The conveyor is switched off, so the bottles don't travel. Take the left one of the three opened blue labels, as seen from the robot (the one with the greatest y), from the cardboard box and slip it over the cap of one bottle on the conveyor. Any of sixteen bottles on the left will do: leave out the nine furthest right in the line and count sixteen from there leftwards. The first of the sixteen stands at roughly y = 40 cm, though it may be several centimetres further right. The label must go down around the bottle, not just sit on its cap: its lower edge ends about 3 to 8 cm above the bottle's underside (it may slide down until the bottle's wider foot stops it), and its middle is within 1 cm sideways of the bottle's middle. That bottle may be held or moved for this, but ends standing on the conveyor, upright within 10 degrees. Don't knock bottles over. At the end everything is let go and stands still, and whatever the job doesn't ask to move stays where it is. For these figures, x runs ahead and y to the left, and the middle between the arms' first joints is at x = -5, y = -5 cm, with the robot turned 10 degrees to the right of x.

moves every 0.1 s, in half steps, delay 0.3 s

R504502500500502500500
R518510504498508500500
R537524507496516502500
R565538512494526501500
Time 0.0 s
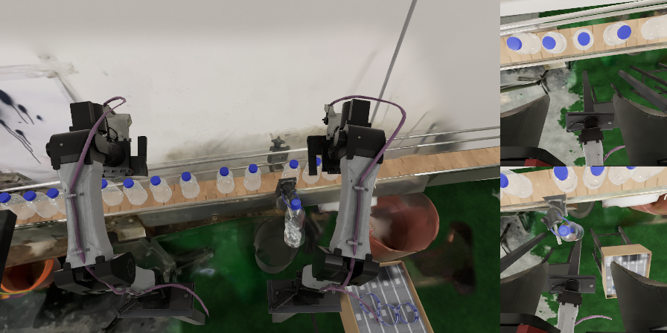C557 R556666355498589545600501503087 L420664352500587549600498503087

R587554512490536503500
R606566503488544505500
R621578491485552507500
R635588474485558507500
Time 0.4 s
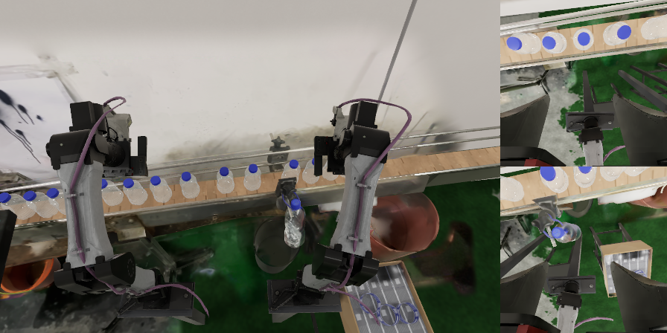C557 R563669355501590543600502494087 L420664352500587549600498503087

R643598452485564509500
R647606429483568509500
R643612406483572511500
R631618383483574513500
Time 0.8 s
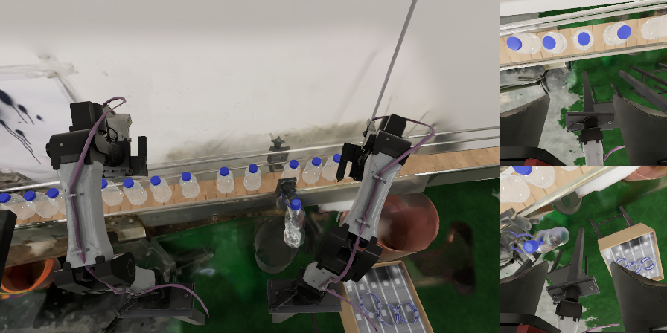C557 R584683353509593534594503466087 L420664352500587549600498503087

R615622364484576517500
R594622346484576517500
R571620336486576517500
R545616331488574519500
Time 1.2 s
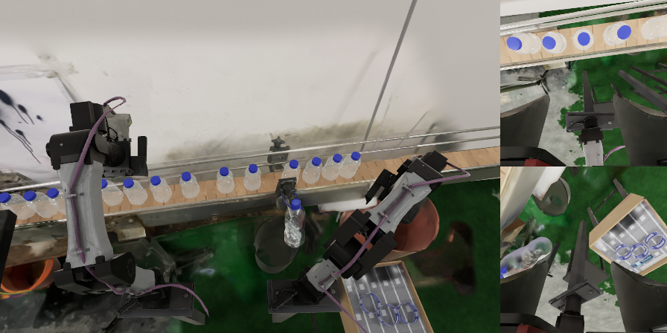C557 R608702337515597521572504431087 L420664352500587549600498503087

R521610335490570519500
R498606343492568517500
R479596356492562517500
R465586372494558518500
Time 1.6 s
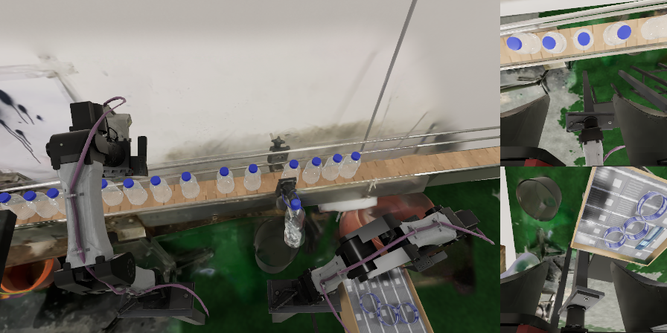C557 R620722309511599509536504407087 L420664352500587549600498503087

R458574390497552516500
R456562410497546512500
R458550428497538510500
R466538449497530508500
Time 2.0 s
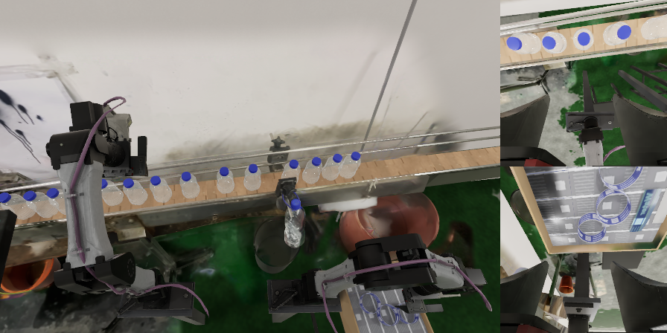C557 R617738285503600503502503400087 L420664352500587549600498503087

R475526468497520506500
R487516483498512504500
R495508491498506502500
R499506494
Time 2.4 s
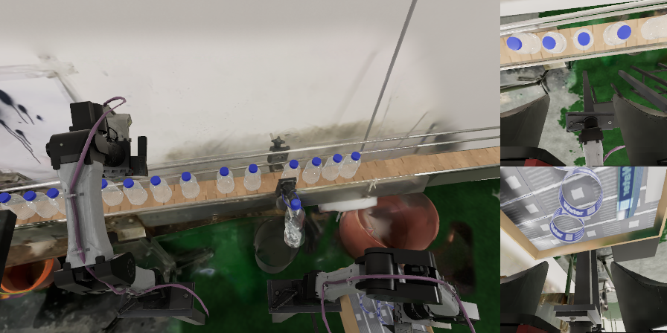C557 R610746274498600502482502402087 L420664352500587549600498503087

R499506494
R499506494
R499506494
R499504494
R498504496
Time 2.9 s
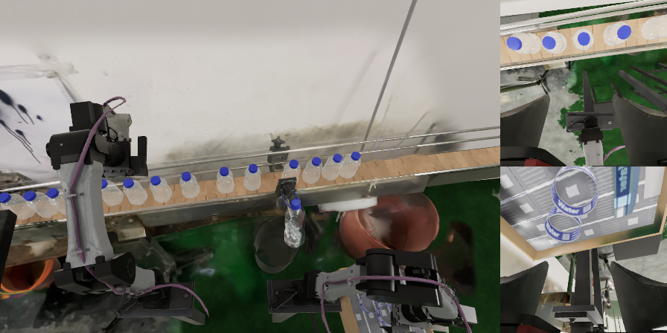C557 R610746273498600502480501402087 L420664352500587549600498503087

hold
hold
hold
hold
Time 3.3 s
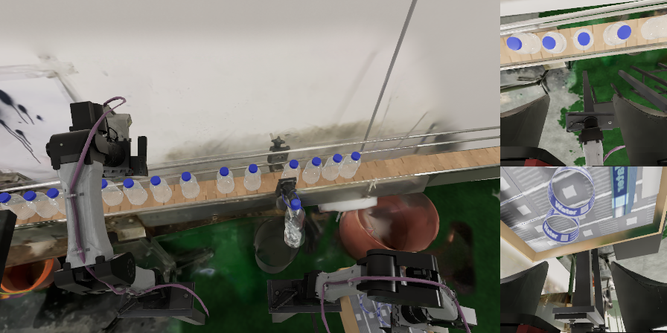C557 R609747272497600501479500402087 L420664352500587549600498503087

R495528506502492500460
R491556511502482500460
R485548513502482502463
R485546513502484504485
R499542510502486500492
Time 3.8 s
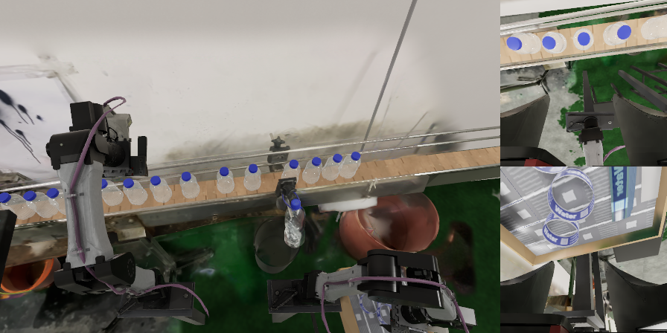C557 R610750272499600500479500402059 L420664352500587549600498503087

R499546512502486500500
R493530513502486502500
R497524512502488502500
R503522510502490500500
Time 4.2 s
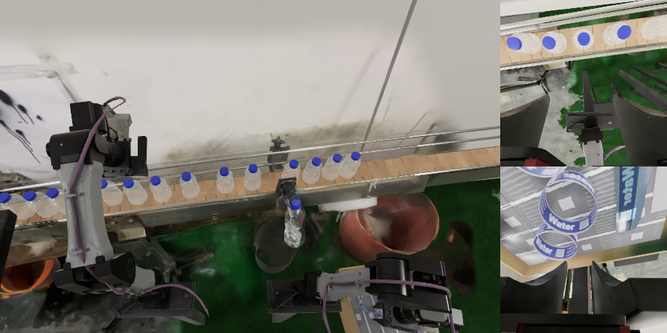C557 R608759272499600501482500402033 L420664352500587549600498503087

R501524510502490500500
R499520510502490500500
R499516510502490500500
R501516510502492500500
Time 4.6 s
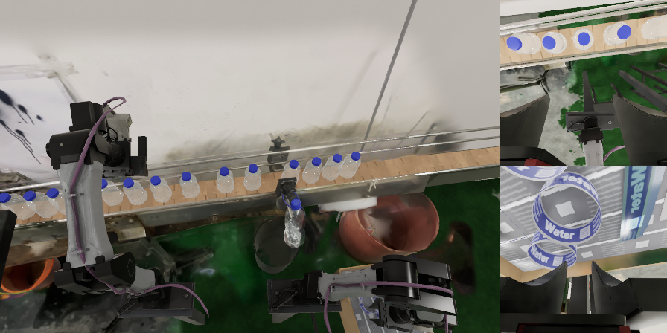C557 R608764272498600501483500401033 L420664352500587549600498503087

R501516510502492500500
R501516510502492500500
R501510510502492500500
R501506510502492500500
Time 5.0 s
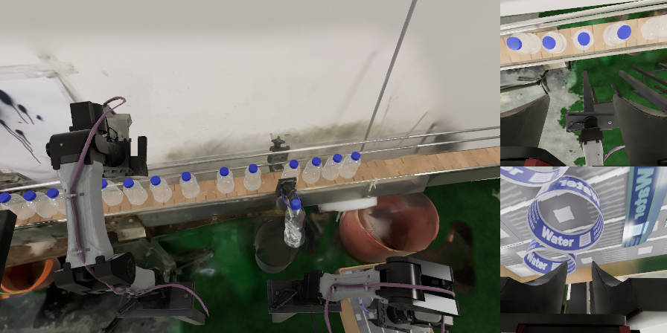C557 R607767272498600501484500401033 L420664352500587549600498503087

R503502510502492500500
R503500510502492500500
R503500510502492500500
R503498510502492500500
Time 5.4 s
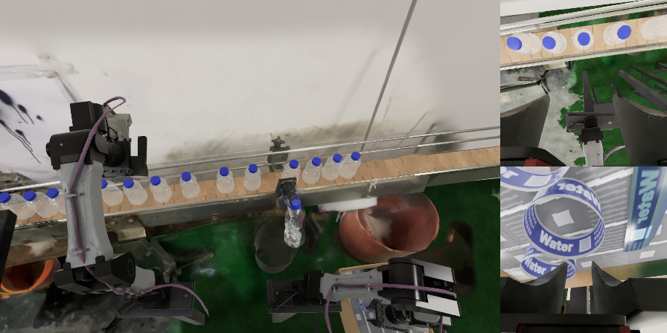C557 R607769273498600501484500401033 L420664352500587549600498503087

R503498508502492500500
R503498506
R502498502
hold
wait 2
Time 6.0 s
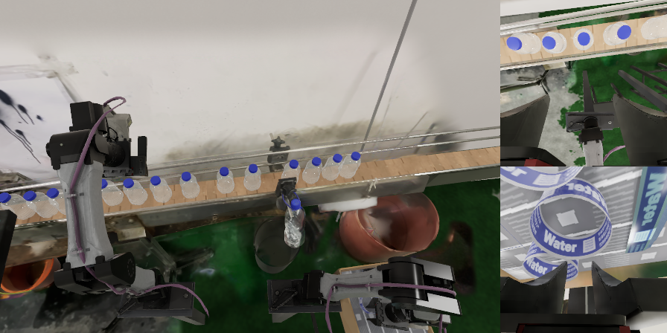C557 R607769273497600501487500401033 L420664352500587549600498503087

R504500500
R504500500
R504500500500502498467
R504500500500502498467
R504500500500502498486
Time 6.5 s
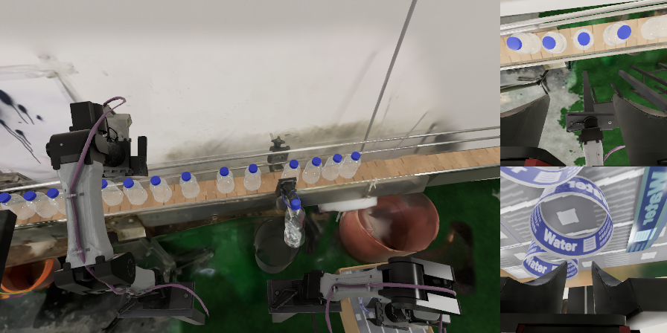C557 R607769273497600501488500401033 L420664352500587549600498503087

R504500500
hold
hold
hold
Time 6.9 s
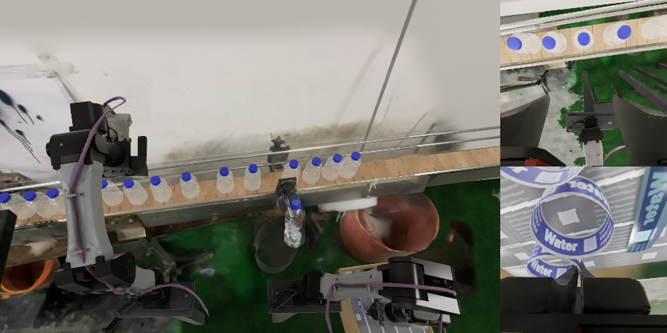C557 R607769273497600501488501401002 L420664352500587549600498503087

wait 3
R502470502500498500499 L522510498510506499500
R502440502 L545522496522514498500
R508430503 L549518488522516496500
R526416504497494490499 L560510481527518494500
